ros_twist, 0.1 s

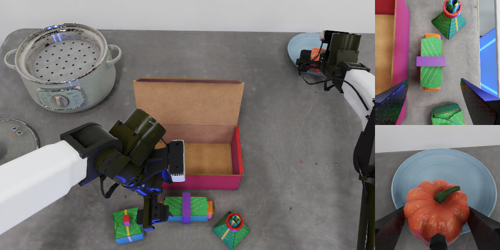R 677 -399 58, 80 -12 -59, -15 -99 0, 76. L 228 38 113, 0 -42 -91, -100 -2 0, 66. Camera 1 9 689, 57 -1 -82, -1 -100 1

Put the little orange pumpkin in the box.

right_twist: {linear: {x: -0.032, y: 0.032, z: 0.036}, angular: {x: 0.00, y: -0.04, z: 0.06}}
right_gripper: {position: 0.036}
left_twist: {linear: {x: 0.000, y: 0.000, z: 0.000}, angular: {x: 0.00, y: 0.00, z: 0.00}}
left_gripper: {position: 0.066}
